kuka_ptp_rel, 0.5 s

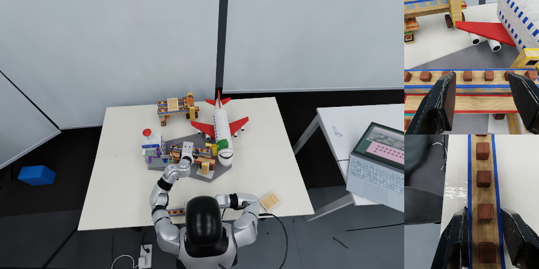R joints -53 -31 66 -30 48 56 1, 154 82 26, 1 70 -71, 100 -1 1, 31. L joints -72 32 -24 3 -87 59 55, 422 35 197, 84 -23 -50, -27 -96 0, 55. Camera -83 6 1153, 52 -3 -85, -9 -100 -2

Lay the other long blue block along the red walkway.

R: PTP_REL {A1 -4.62, A2 -2.31, A3 -9.57, A4 6.36, A5 5.84, A6 2.74, A7 1.99}
R: GRIP(18.9)
L: GRIP(55.8)
